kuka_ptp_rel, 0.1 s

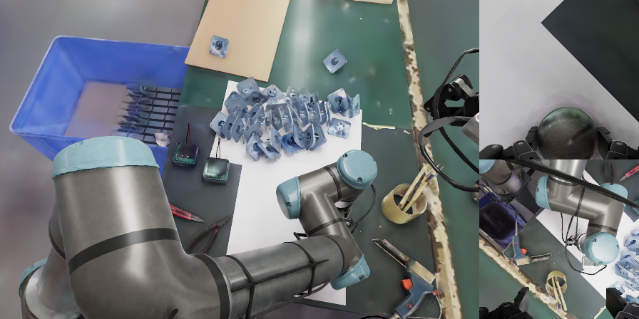R joints 62 -104 82 -70 -90 18, 387 -312 478, 4 -2 -100, 72 70 1, 87. L joints 30 -56 97 -130 -90 165, 432 -223 12, 0 1 -100, -71 -70 -1, 68. Camera 126 -41 902, 44 7 -89, 15 -99 0

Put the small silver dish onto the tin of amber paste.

R: GRIP(87.6)
L: GRIP(33.9)
